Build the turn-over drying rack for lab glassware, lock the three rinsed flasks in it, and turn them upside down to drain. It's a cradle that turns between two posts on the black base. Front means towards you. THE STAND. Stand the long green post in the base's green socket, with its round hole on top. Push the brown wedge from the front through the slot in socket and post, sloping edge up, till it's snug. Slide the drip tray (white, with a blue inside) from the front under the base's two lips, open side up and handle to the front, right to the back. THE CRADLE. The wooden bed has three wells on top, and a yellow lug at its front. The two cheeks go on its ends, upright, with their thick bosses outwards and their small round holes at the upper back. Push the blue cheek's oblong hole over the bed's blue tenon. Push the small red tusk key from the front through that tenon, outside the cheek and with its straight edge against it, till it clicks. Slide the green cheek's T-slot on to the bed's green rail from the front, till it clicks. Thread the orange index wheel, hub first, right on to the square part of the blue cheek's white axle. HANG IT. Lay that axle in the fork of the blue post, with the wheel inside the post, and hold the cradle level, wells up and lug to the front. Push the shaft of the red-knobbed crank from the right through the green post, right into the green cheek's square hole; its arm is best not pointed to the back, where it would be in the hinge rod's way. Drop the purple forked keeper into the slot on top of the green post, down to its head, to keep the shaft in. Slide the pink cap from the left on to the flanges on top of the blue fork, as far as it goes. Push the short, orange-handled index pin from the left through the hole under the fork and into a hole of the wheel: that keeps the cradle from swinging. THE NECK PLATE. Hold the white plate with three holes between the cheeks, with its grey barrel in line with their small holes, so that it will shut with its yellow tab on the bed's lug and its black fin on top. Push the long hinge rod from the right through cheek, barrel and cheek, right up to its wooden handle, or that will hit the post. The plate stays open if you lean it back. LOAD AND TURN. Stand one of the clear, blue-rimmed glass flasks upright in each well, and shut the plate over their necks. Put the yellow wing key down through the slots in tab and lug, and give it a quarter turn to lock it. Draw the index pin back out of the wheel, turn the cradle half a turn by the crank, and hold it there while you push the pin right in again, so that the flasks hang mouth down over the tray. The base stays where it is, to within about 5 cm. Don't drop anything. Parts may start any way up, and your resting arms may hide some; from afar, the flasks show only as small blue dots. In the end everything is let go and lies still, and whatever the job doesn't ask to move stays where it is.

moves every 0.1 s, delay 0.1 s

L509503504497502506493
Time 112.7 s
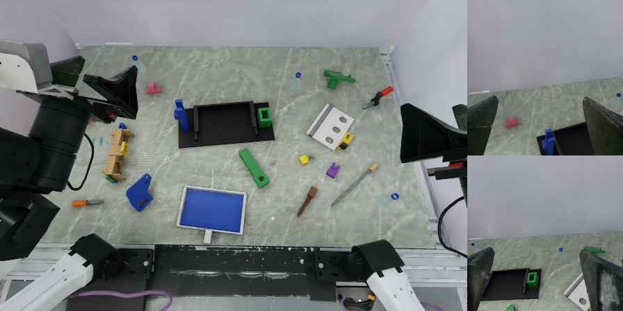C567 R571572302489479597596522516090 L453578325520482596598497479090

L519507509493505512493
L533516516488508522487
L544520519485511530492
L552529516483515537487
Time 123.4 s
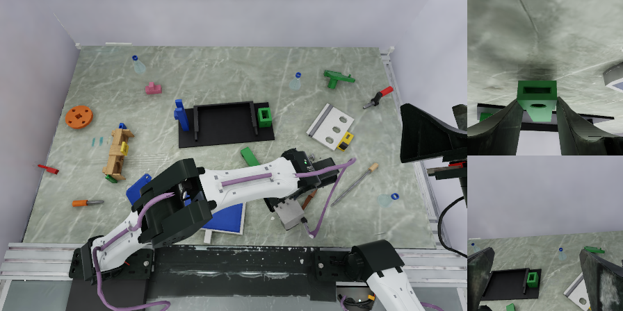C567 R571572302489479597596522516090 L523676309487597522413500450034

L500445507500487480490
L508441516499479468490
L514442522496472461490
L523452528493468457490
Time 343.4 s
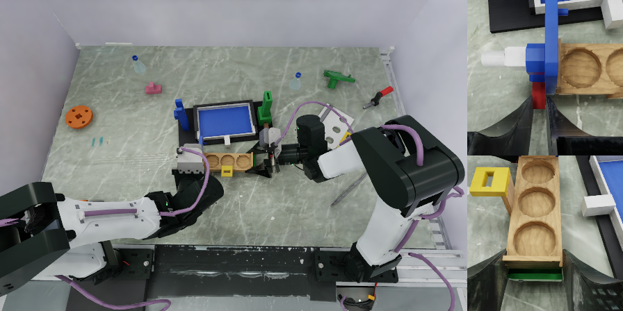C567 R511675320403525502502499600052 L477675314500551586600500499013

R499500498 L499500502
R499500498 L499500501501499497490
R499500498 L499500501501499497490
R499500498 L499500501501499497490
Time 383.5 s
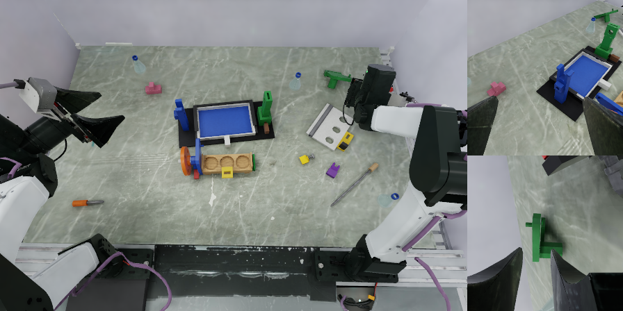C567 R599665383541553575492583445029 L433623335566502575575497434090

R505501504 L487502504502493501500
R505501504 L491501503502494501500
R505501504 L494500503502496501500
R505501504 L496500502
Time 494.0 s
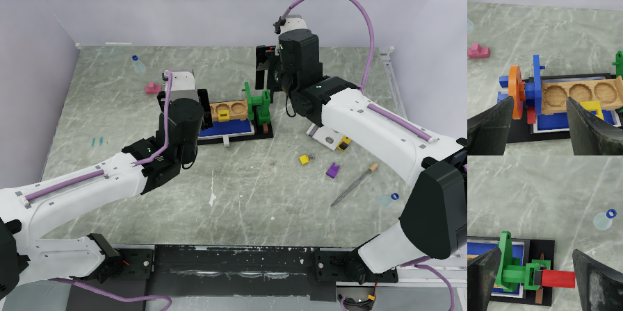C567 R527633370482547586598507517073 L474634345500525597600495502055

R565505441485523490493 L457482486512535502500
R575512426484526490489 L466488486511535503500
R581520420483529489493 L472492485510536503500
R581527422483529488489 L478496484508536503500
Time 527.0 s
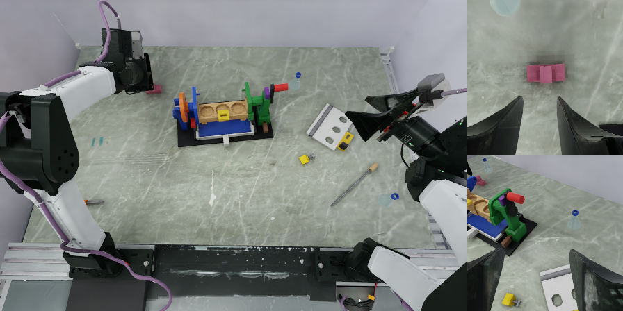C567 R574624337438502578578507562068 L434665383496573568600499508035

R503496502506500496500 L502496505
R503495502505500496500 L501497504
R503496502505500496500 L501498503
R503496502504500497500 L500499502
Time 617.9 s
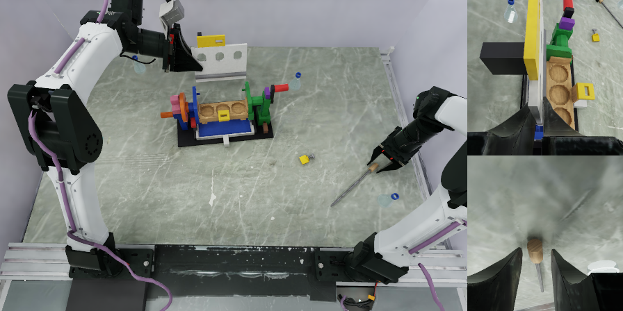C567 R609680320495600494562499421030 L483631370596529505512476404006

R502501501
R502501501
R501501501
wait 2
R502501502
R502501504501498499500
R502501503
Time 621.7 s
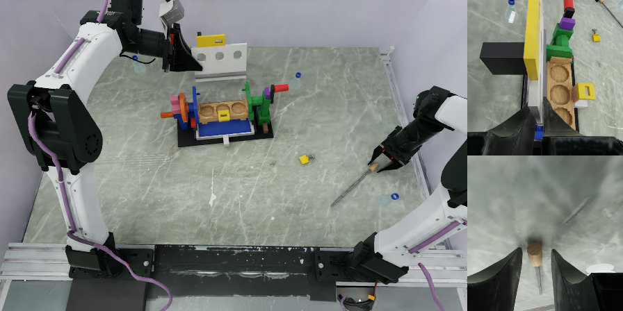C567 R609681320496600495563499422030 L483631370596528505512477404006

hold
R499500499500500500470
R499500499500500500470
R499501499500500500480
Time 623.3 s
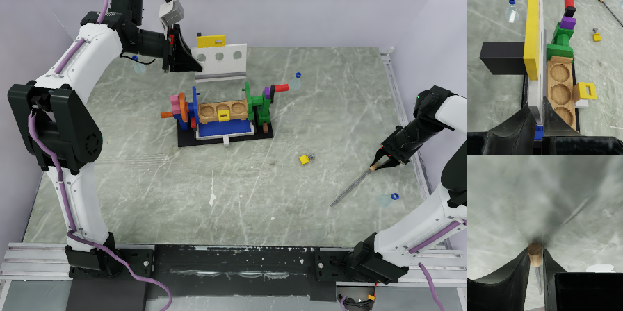C567 R609681320496600495563499422013 L483632371596528505512477404006

L499511501
L499511501
L500512500
L499514500498500498495
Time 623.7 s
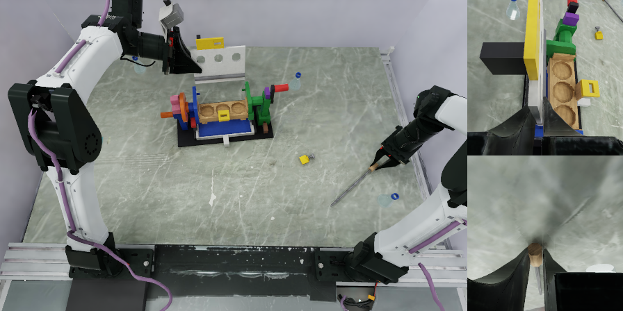C567 R609681320496600495563499422013 L482634371596528506513476404006

L499514500
L500512500
L500506500
L501503500
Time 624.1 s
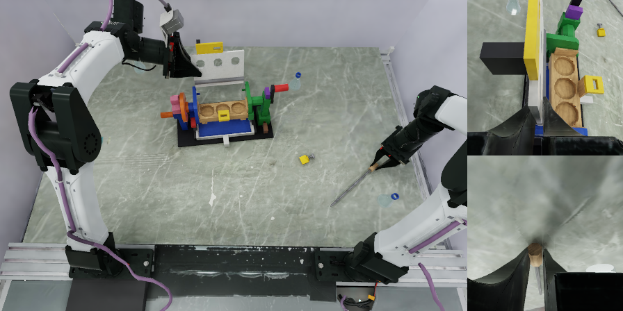C567 R609681320496600495563499422013 L481638371596528506513476404006

L501502499
L501503499
L501503498498501498495
L501503498498501498495
L501503498498501498495
L501503498498501498495
L501503498
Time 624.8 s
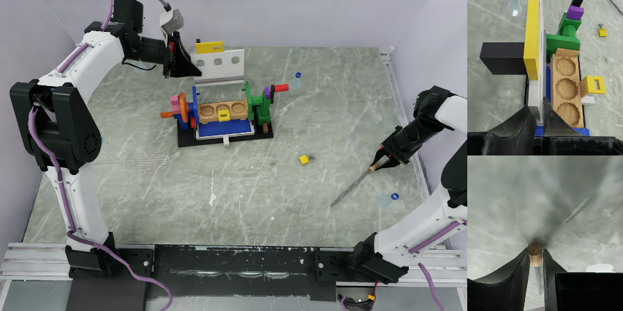C567 R609681320496600495563499422014 L482637371596528506513477404006

L501503499
L501504499
L500504500
L500504500
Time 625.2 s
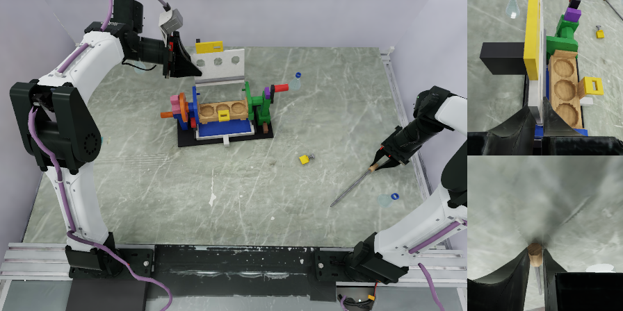C567 R609681320496600495563499422014 L482637371596527506512476404006

L500505500
L500505500
L500505500
L500505500
L500505500
L500505500
L500505500
L500505500
L500503500
hold
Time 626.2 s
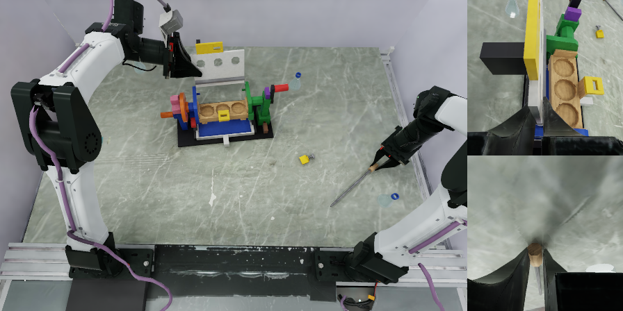C567 R609681320496600495563499422014 L482638371596527505512476404006

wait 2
L500504499
L500508499
L500511499
L500511500
L501507501
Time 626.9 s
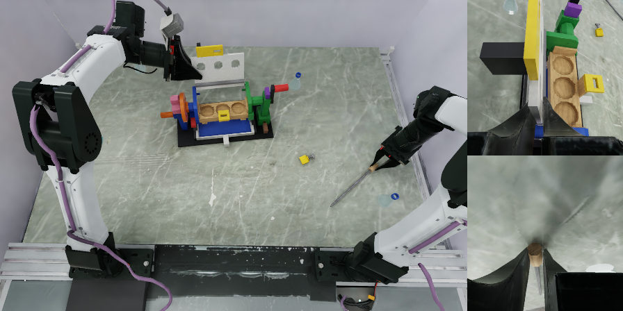C567 R609681320496600495563499422014 L482640370596527505512474404006

L501507502
L501507502
L501507501
L501509501
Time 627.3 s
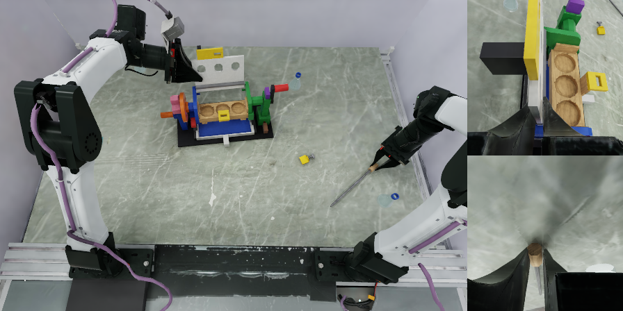C567 R609681320496600495563499422014 L482642370596527505512474404006

L501509501501500499495
L501507501
L501505501
hold
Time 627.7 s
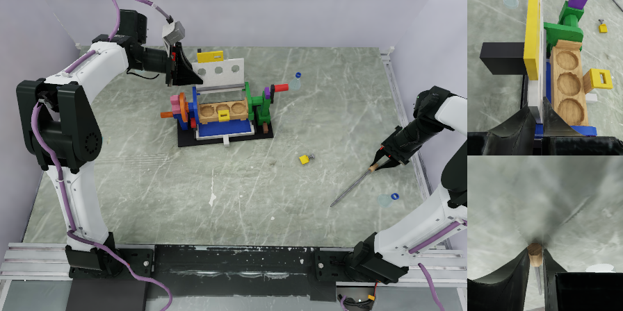C567 R609681320496600495563499422014 L482645370596526505512474404006

hold
hold
hold
hold
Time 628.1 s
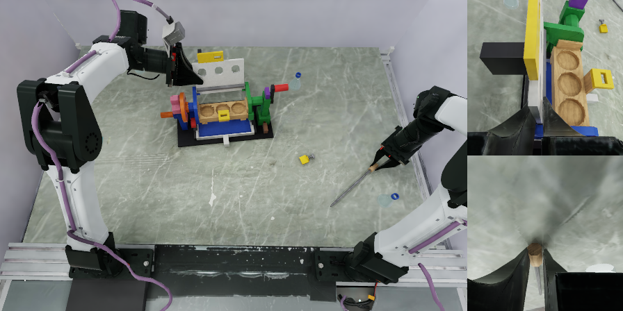C567 R609681320496600495563499422014 L482645370596526505512475404006

hold
hold
R499488497499500500490
R498475494
R498465495
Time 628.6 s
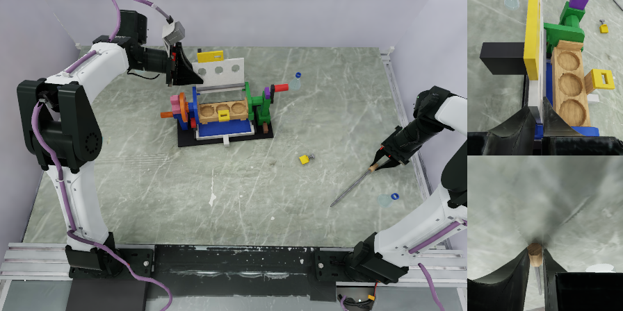C567 R609680320496600495563499422014 L482645371596526505512475404006

R498456496
R496452506500501501490
R493451515501503501490
R488459527501506502490
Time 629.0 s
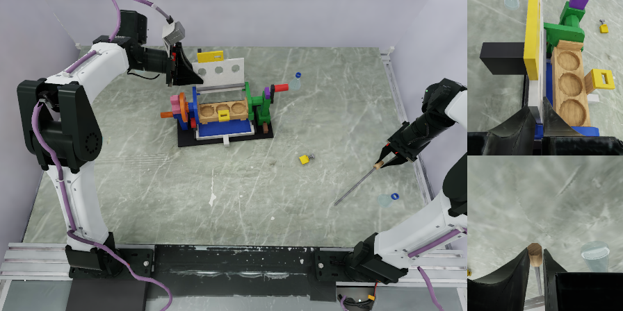C567 R609671320497600496563499422014 L482645371596526505512475404006

R483466534501509503490
R482474537501512504490
R481483539500514505490
R480489538500515505490
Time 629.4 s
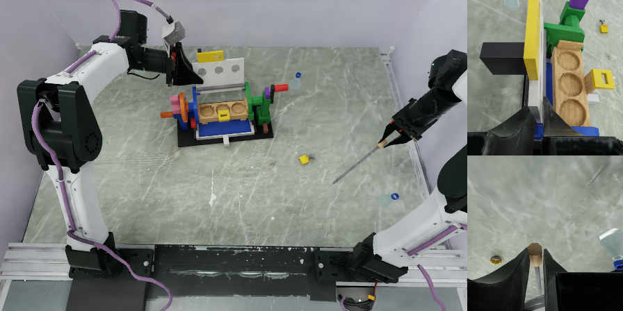C567 R607660331498600502559502419014 L482645371596526505512475404006

R479488541501515505490
R482489532501512504490
R481490533502513505490
R479491534502513505490
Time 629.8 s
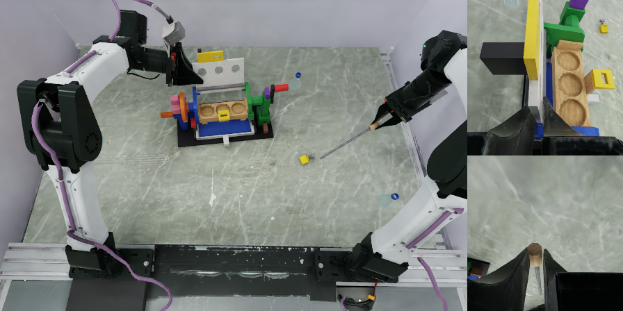C567 R603657343497600505550506414014 L482645371596526505512475404006

R476492540503514506490
R479493534503512505490
R476494533503512506490
R475494533502513507490
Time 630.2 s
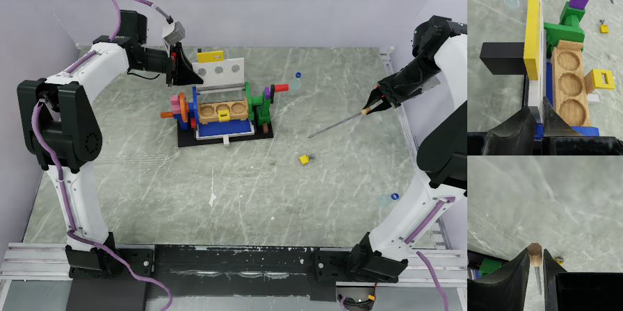C567 R598655353496599510541511410014 L482645371596526505512475404006

R473494541504514507490
R476496533503512506490
R473497531502512507490
R472497532502513507490
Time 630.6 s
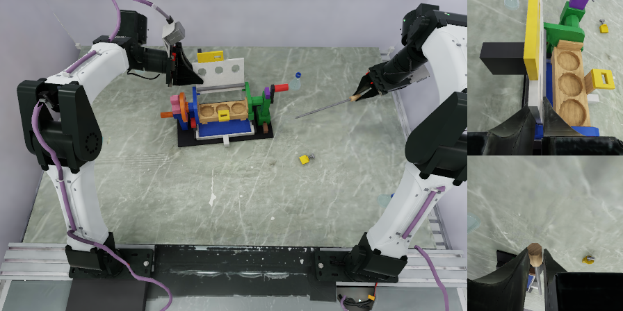C567 R592654363494599515532516407014 L482645371596526505512475404006

R473496534503513507490
R468498534503512508490
R466499531502512509490
R475499524502510507490
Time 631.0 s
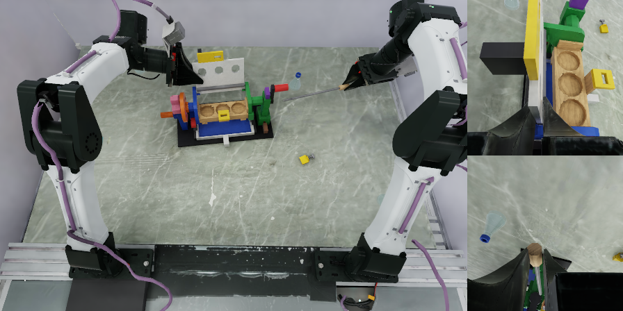C567 R585653373492598519522520405014 L482645371596526505512475404006

R477505517501508506490
R479510511500507505490
R484509510500505504490
R481506507501504503490
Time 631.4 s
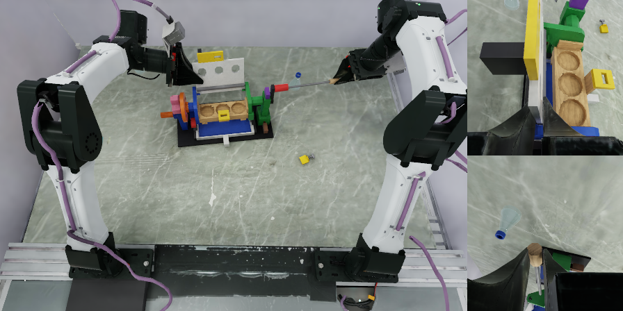C567 R579654377490597521515522404014 L482645371596526505512475404006

R481501504502503501490
R484500503502503501490
R485494504503502501490
R487486508506502501490
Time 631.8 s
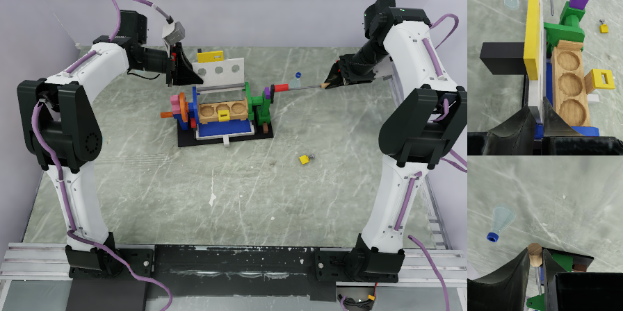C567 R574658376489598518514519403014 L482645371596526505512475404006

R489485508506502500490
R489486507506502500490
R489485506506502500490
R491484508507502500490
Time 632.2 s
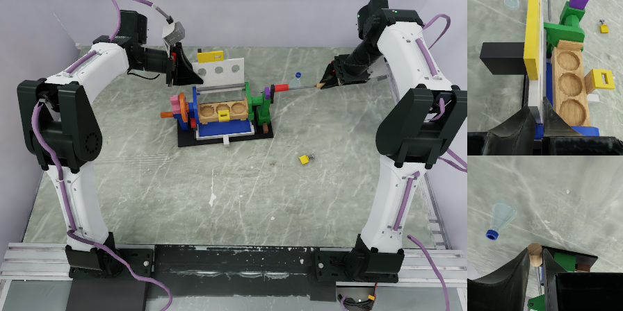C567 R571659376489598518513519403014 L482645371596526505512475404006

R494482511508502500490
R497481512508502500490
R498482510507502500490
R498482508506501500490
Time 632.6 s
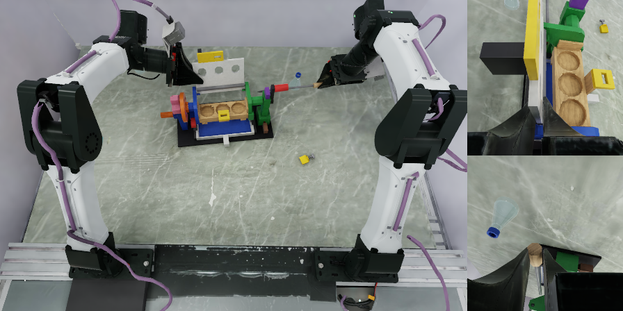C567 R570659377490598520513521403014 L482645371596526505512475404006

R498483508506501500490
R498483507506501500490
R498482507506501500490
R498482507506501500490
R498482507506501500490
R498483507506501500490
R498482507506501500490
R498482507505501500490
R498483506505501500490
R498482506505501500490
R498482506505501500490
R497482506505501500490
R497482506505501500490
R497482506505501500490
R498482506505501501490
R498482506505501501490
R498483506505501501490
R498483506505501500490
R498483506505501500490
R498483506505501500490
R498483506505501501490
R499483506505501501490
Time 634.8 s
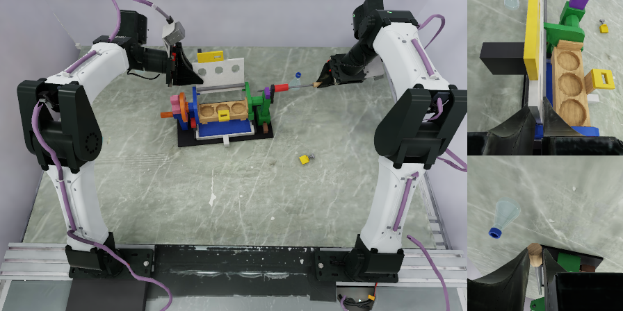C567 R570659378490597520512521403014 L482645371596526505512475404006

R499484506505500501490
R499486506505500500490
R499487506504500500490
R499488506504500500490
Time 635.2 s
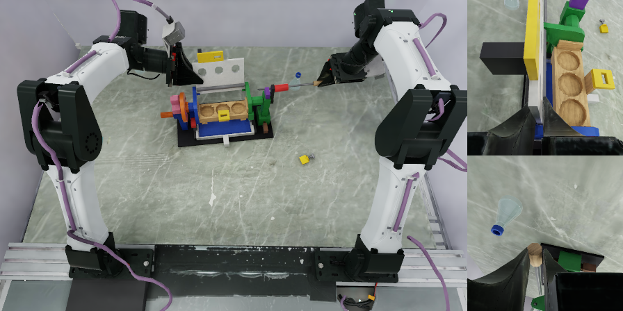C567 R570658378490597521512522403014 L482645371596526505512475404006

R497488504504500501490
R494491502502501501490 L500501499
R491491501
R489492500
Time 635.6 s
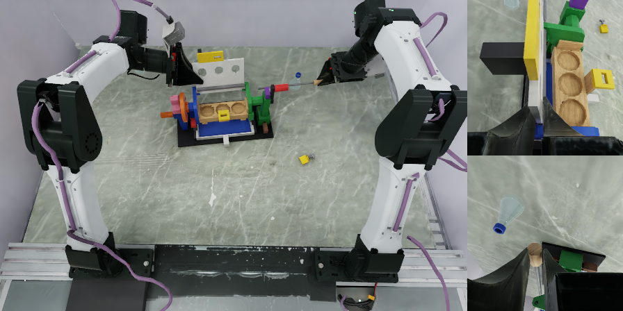C567 R569657378490597522512523403014 L482645370596526505512475404006

R491493500
R492492500 L500498501
R493492500501502501490
R495493500
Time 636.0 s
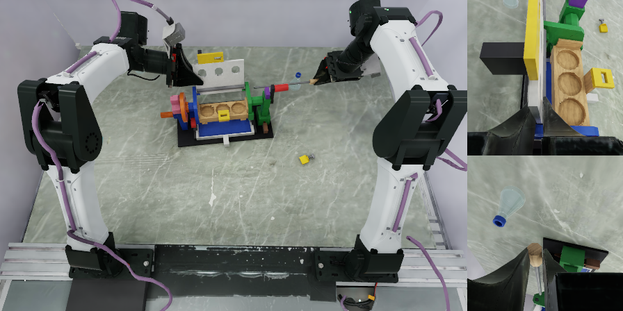C567 R566656378490597522512524404014 L482646370596526505512474404006

R495494500 L500498501
R497494500
R498494500
R499494500
